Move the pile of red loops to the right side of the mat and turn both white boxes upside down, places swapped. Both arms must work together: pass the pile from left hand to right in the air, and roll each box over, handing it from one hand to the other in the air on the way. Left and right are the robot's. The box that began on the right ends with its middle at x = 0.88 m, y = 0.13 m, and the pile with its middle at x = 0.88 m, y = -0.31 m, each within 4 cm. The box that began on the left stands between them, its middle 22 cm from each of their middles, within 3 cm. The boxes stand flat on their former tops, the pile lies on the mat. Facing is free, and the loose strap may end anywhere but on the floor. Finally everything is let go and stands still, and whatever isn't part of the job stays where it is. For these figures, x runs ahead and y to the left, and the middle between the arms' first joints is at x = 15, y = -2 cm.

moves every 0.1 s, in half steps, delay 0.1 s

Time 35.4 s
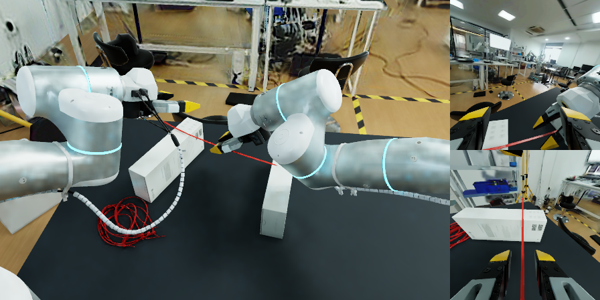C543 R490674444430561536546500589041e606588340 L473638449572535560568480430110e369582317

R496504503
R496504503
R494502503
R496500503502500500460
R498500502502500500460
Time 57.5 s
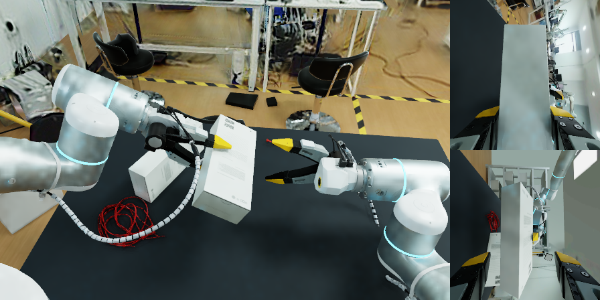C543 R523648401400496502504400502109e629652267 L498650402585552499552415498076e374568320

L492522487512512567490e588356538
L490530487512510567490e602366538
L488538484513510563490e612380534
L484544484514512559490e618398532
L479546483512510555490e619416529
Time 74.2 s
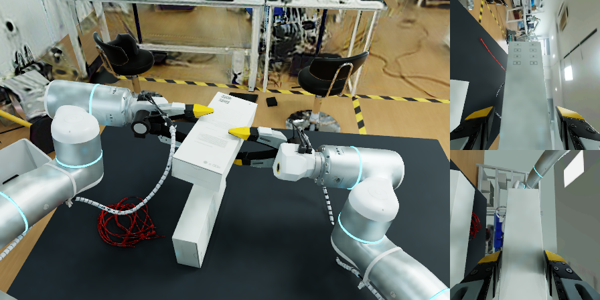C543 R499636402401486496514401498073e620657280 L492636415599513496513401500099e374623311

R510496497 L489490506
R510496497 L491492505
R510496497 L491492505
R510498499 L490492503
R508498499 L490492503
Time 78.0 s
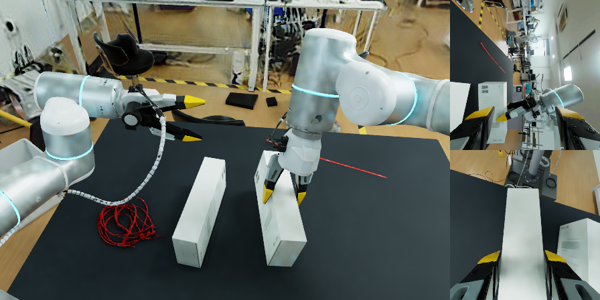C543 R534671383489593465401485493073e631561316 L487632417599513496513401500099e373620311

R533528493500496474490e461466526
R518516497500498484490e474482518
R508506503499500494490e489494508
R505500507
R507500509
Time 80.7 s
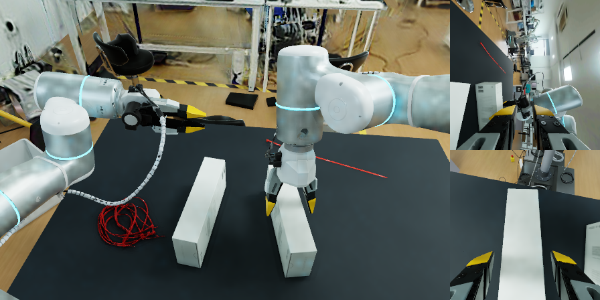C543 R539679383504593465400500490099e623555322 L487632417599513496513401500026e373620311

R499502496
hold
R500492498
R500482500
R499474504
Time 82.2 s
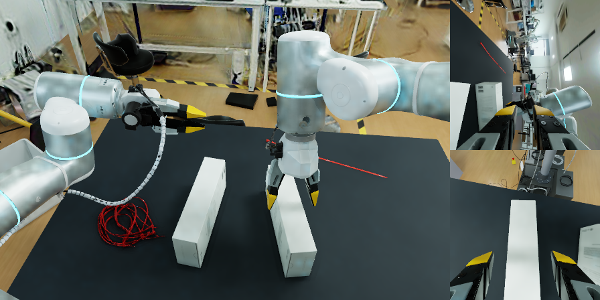C543 R540671382505593464401501489099e624553320 L487632417599513496513401500026e373620311

R498486502
R500490502
R498490502500502502460
R498490502500502502460
R498488502500500500460
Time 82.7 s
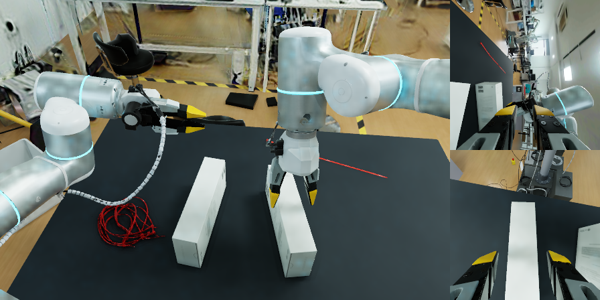C543 R540670382504593464401501490076e624552320 L487632417599513496513401500026e373620311

R498486500500500500460
R496486503502500502471
R498488502502502502487
R500488502
R499490504
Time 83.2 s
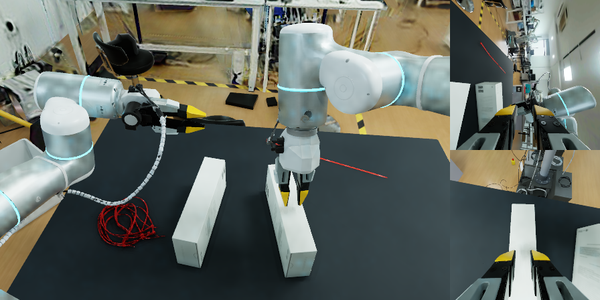C543 R540668382504593465401501490025e625551319 L487632417599513496513401500026e373620311

R498492502
R498496502
R498496502
R498496502
R498496502
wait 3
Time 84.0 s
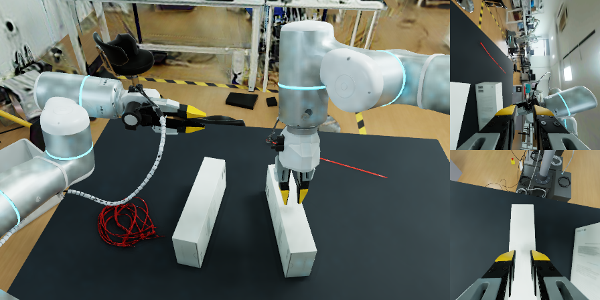C543 R539667382504594465400500490025e625551319 L487632417599513496513401500026e373619311

hold
L495516495495502507500e498490502
L479562479484506527500e489464506
L450624461469508555500e481430507
L405672447457506579500e477402509
L351692436449502594500e479382511
L298684430446494603500e486374512
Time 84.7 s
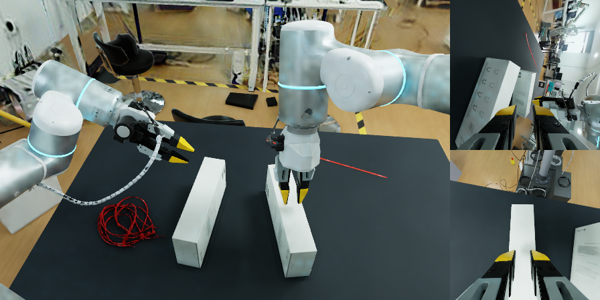C543 R539666383504594465400500490025e625551319 L473658406584552482555420523026e369605312

L262654431448484604500e495374511
L256608436457480595500e501386508
L290564447468482575500e507410507
L366530467481488547500e507446505
L445512486493496519500e505478503
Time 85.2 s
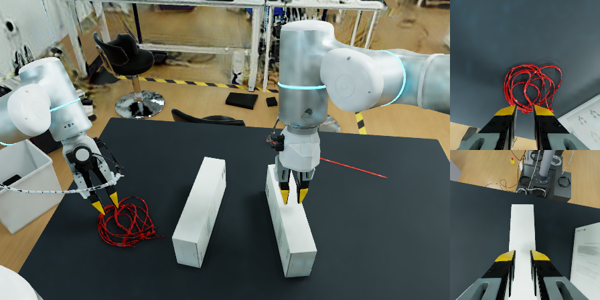C543 R539666383504594465400500490025e625551319 L421687390529587461585495553026e368579314

L492504497
hold
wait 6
L503510495
L506520489
L510528482
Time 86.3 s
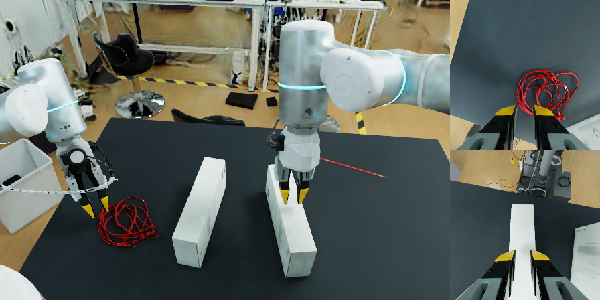C543 R539666383504594465400500490025e625551319 L417689389525588460585500553026e368576314

L510530482498498500500
L508528483
L508528483
L506520487
L503514492
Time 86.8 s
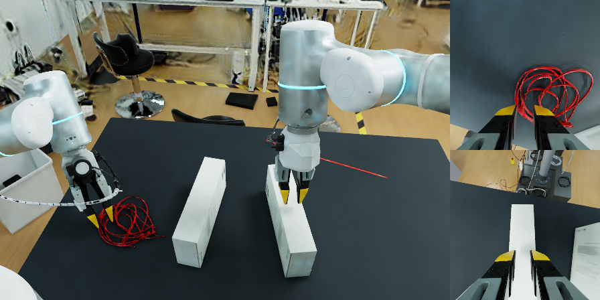C543 R539666383504594465400500490025e625551319 L419695386525588460584501554026e368579314

L501510496
L501508496
L501506496
L502504498500498500474
L500502498500498500474
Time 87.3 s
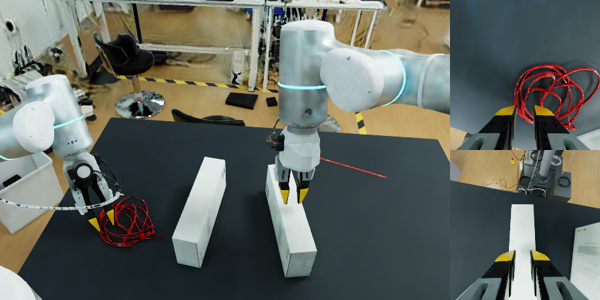C543 R539666383504594465400500490025e625551319 L419697385525588460584501554019e367580313

L500502498500500500489
hold
hold
hold
L500488500
L500476500
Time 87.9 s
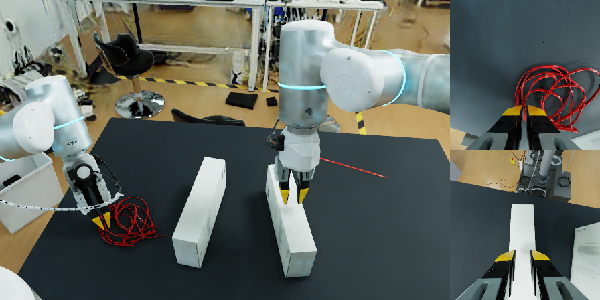C543 R539666383504594465400500490025e625551319 L419697384525588460584501554004e367580313

L498468502
L499466504
L500466502
L500466502
L501466506495508491496
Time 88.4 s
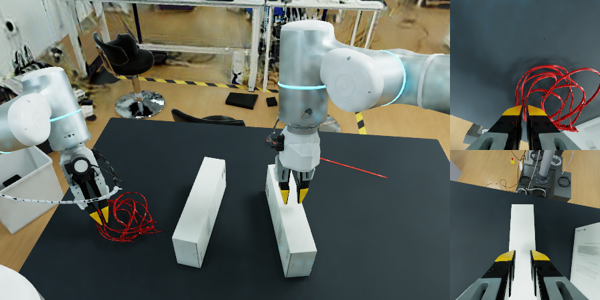C543 R539666383504594465400500490025e625551319 L420691384525588460584501554004e367577313

L501466508487518482497
L501480518492512487497
L505482523492512487497
L506474515487520480497
L505482520492512487497
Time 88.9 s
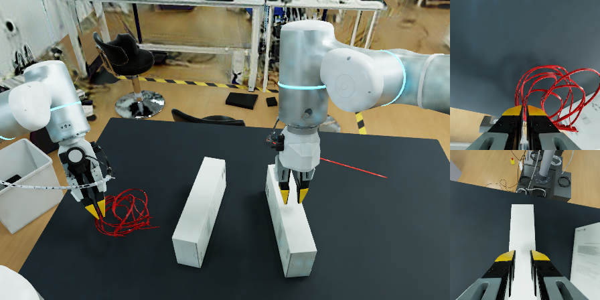C543 R539666383504594465400500490025e625551319 L420683384530579447591493541004e370578318

L503494520
L501498508
hold
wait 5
R488470532515488508500e514500486
R464394598552462523500e549506448
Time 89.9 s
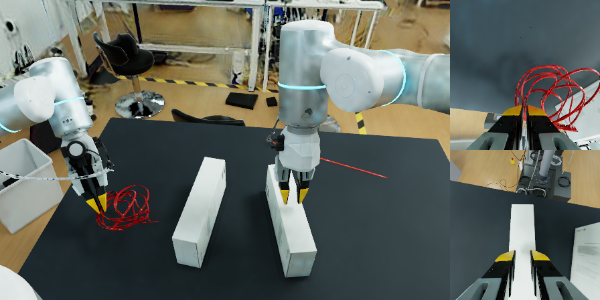C543 R539666384503594467401500488025e626551317 L420682386531577445592490539004e373579323

R451312638581444531500e575512417
R465318606570456522500e564512422
R492408540531484508500e531506461
R498484500506496501500
R497504494
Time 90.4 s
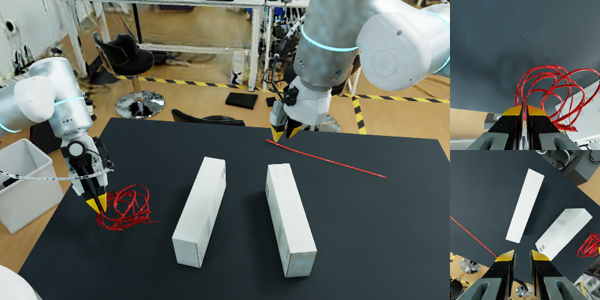C543 R532636406492599511409497458025e637553305 L420682386531577445592490539004e373579323

R499504496
R500504498
R500504498
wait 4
L516484516502506500497e510492513
L566440553508516503497e537472547
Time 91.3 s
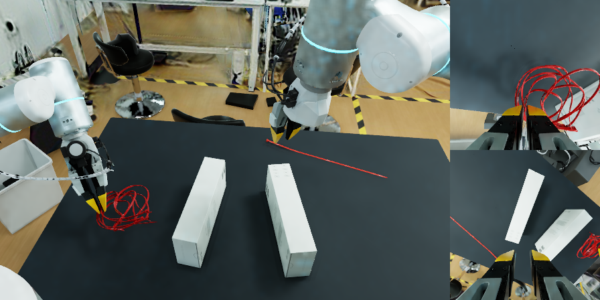C543 R532636405492599511410497457025e637554305 L420682386531577445592490538004e375578325

L641386593515532508497e577446588
L721348606520548509497e623432622
L675400568515536504497e591458586
L704408539512540502497e611462585
L724404514510544511497e641458593
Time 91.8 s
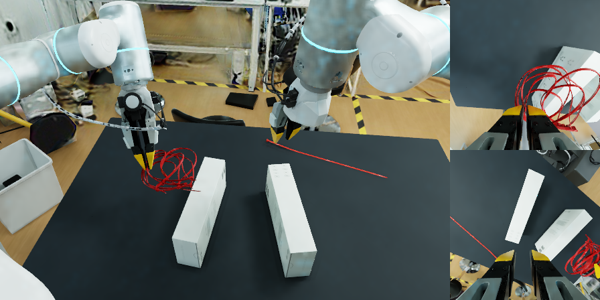C543 R532636405492599511410497457025e637554305 L452658402513584447599494514004e393568342

L688428511508536503497e611474571
L691450483504538499497e614490562
L659460469503532506497e610490551
L649466469502528502497e595494541
L579488476500516500497e550500521
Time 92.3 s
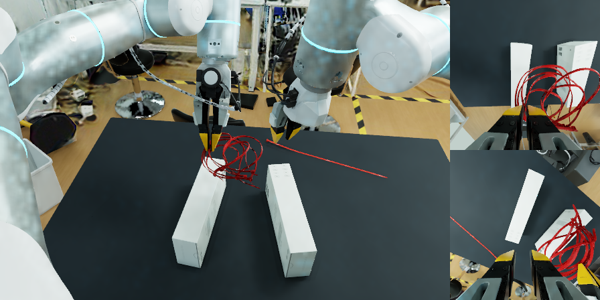C543 R532636405492599511410497457025e637554305 L494642401494586450599499485004e417562356

L520500497
L499500504
L497500505
hold
hold
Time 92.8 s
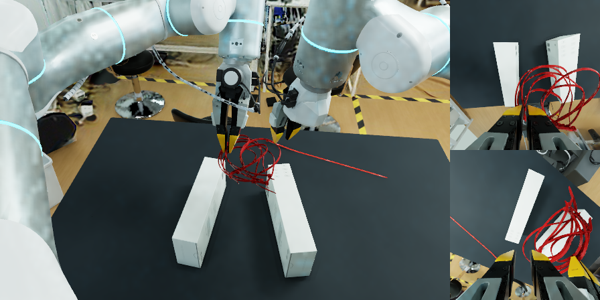C543 R532636405492599511410497457025e637554305 L500641399491586450598499481004e423562358

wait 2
R498504502 L500498500
R499506504 L500494500
R499506504 L500492500
R501504508502502500500 L500492500
R499506508 L500494500
R499506506 L500494498
R501504504 L500494498
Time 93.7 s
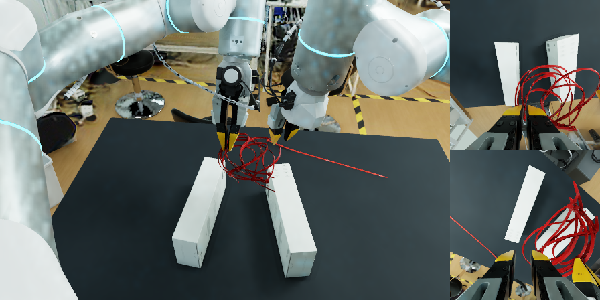C543 R531638406492599511410498457025e637554306 L500640399491586450598499481004e423562358

R503504506 L500494498
R503506506 L500492500
R503508504 L500492498
R503506504 L500492500
R503506504 L500494500
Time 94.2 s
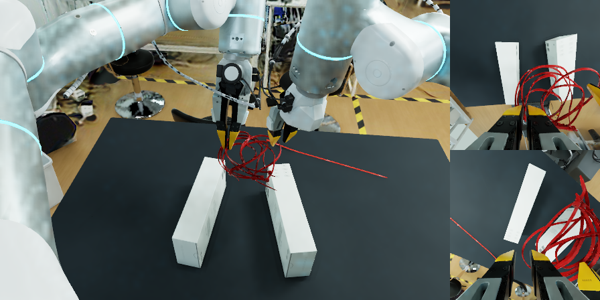C543 R531639407492599511410497457025e636555307 L501638399491586450598499481004e423561358

R503504504 L500494500
R503502504500502500474
R503500504500502500474
R503500504500502500488
R503500504
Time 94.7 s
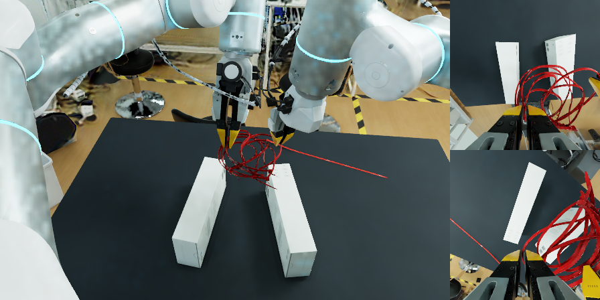C543 R531640407492599511410497457005e636555307 L501637399491586450598499481004e423561358

R503498504
R503498504
R505498503
R502498502
R502500502
hold
L500500498500500500515
L500500498500500500515
L500502500500500500510
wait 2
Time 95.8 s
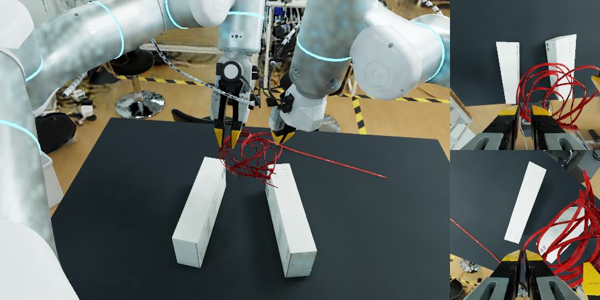C543 R531640407492599512409497458004e636555307 L500637399491586450598499481017e423561358

hold
L503490506
L504478512
L507472517
L507472517
L507472517502500500540
L507472517502500500540
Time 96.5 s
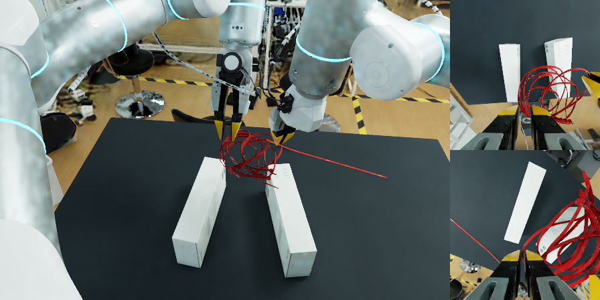C543 R531640407492599511409497458004e636555307 L500633401491586450598499481025e425560359

L508472517500500498537
L506482511500498498518
L505492505500498500507
hold
hold
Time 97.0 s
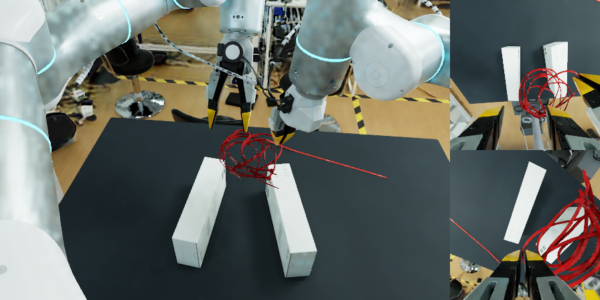C543 R531640407492599511409497458004e637556306 L501629404491586450598499481069e427559359

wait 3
R542510514502502500496e515508480
R649544539508508501496e554534428
R783606544512516500496e591570362
R723590521504518497496e564552394
R746640469497520496496e559570374
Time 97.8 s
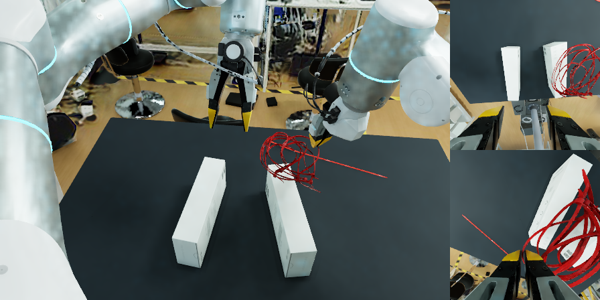C543 R563652414493598518408500461004e647564291 L501628404491586450598499481069e428559359

R749690422502506500496e556604340
R714670413492516499496e540574371
R654658393490512499496e519562392
R576606426498498500496e509556424
R564592428492506499496e504536447
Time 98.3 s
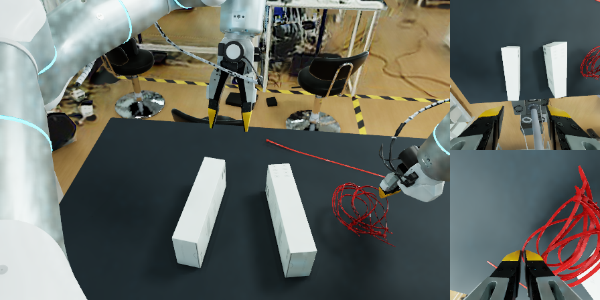C543 R608687398495598518406502465004e656580264 L501628404491586450598499481069e428559359

R520520485
R495490509
R497494505
R499496504
R499496504
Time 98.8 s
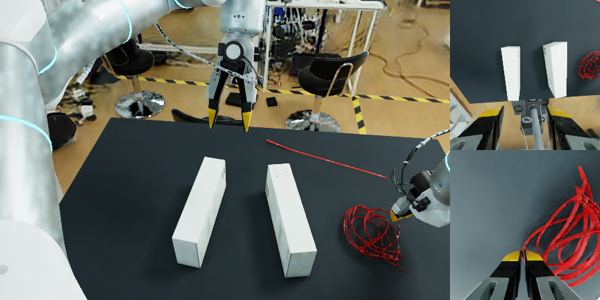C543 R614695392496599516406501467004e657584258 L501628404491586450598499481069e428559359

R499496504
R499498504
hold
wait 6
R502504498498506500496
R506508497498514498496
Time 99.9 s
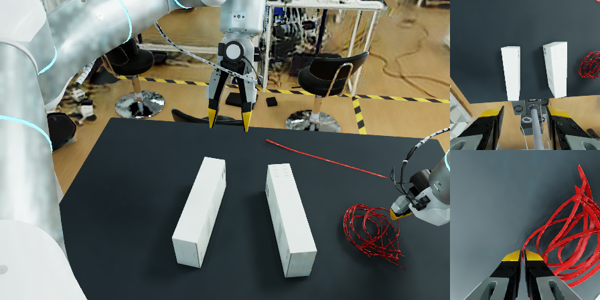C543 R614694392496599516405501468004e657584258 L501628404491586450598499481069e428559359

R504516497500508498496
R499524496
R499524494
R499516496
R500506498500500500514
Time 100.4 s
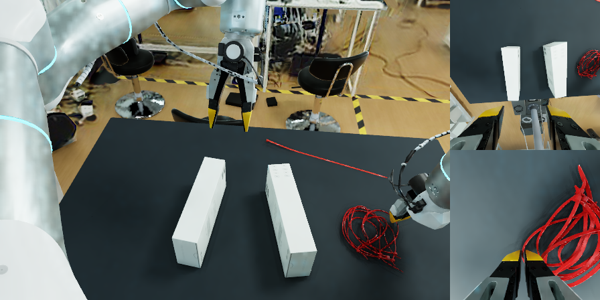C543 R614698392497599516404502472004e657586259 L501628404491586450598499481069e428559359

R500504498498500500514
R501504496498500500511
R500504498
hold
hold
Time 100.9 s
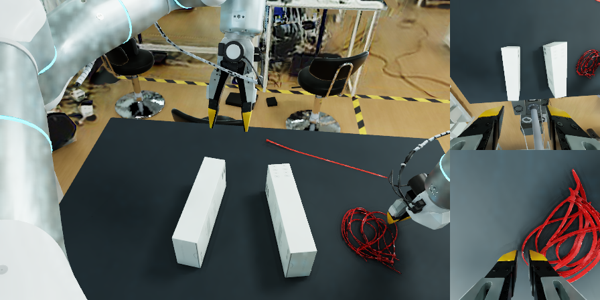C543 R614698392497599516404502472017e657586259 L501628404491586450598499481069e428559359

hold
R499490496
R501478496
R501468496
R500466498
R499466496502500500540
R499466496502500500540
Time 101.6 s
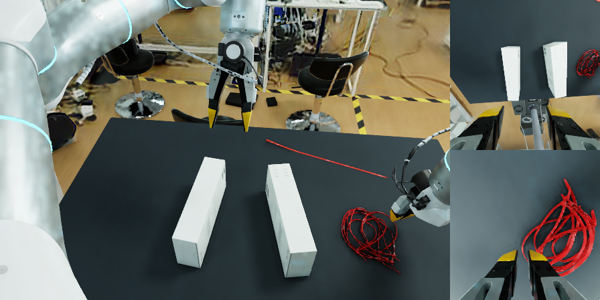C543 R614693391497599516404502472024e657582258 L501628404491586450598499481069e428559359

R499466496500502500538
R499466496500502500519
R499466496500500500508
R501468496
R500466498
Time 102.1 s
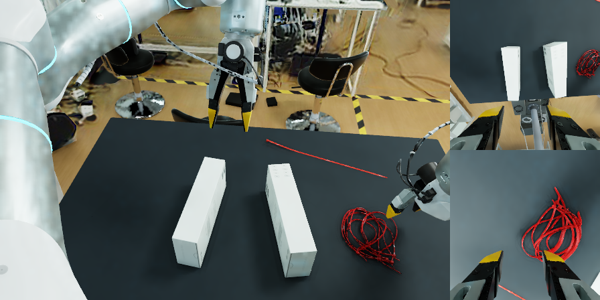C543 R615686390497599515404502473069e656577256 L501628404491586450598499481069e428559359

R499466496
R499466496
R500480498
R498490500
hold
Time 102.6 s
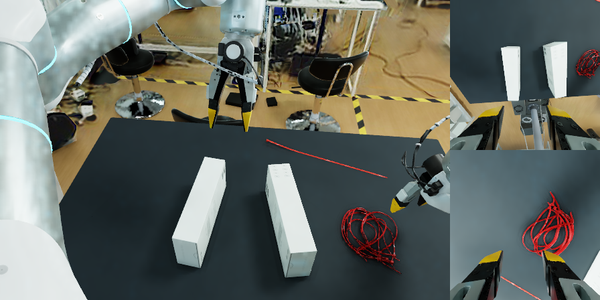C543 R615680389497599516404502473069e656574254 L501628404491586450598499481069e428559359

hold
hold
hold
hold
hold
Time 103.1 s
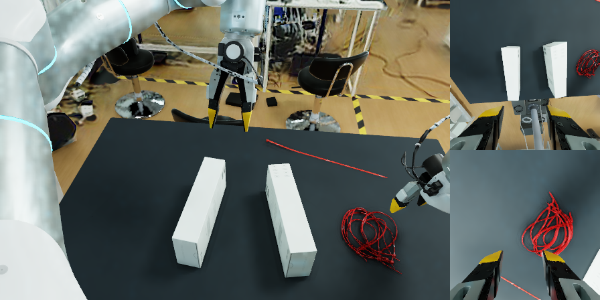C543 R614679389497599516404502473069e656574254 L501628404491586450598499481069e428559359

hold
hold
hold
hold
hold
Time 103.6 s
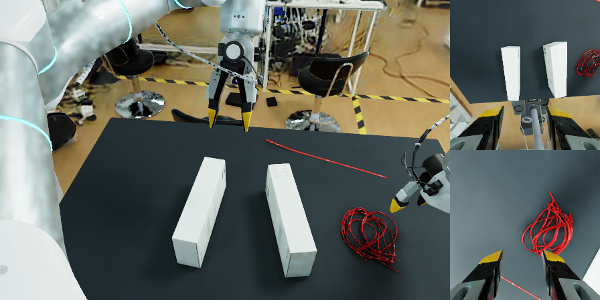C543 R614679389497599516404502473069e656574254 L501628404491586450598499481069e428559359

hold
hold
hold
